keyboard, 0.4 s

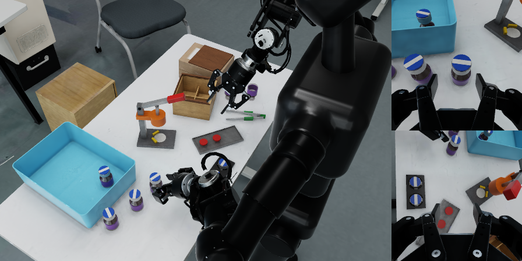R 73 845 860, -52 83 -20, -75 -33 57, 56. L -97 982 654, -58 65 50, 66 1 75, 61. Camera 1068, 1 75 66, 100 -1 0

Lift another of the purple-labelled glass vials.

L> d7 f7 w1 q1 j1
